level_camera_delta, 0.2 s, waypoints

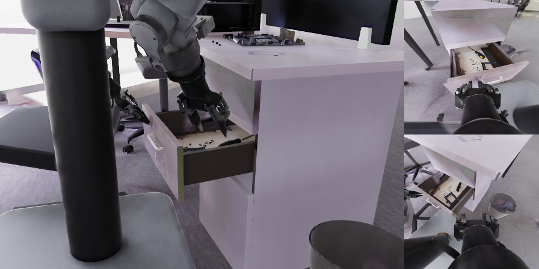R 26 281 727, 29 85 45, 84 0 -54, 59. L -169 375 1046, 69 72 7, 11 -1 -99, 20. Camera 150, 0 37 93, 100 -1 0

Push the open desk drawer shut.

R500500500500500500501 L569495528501499497501
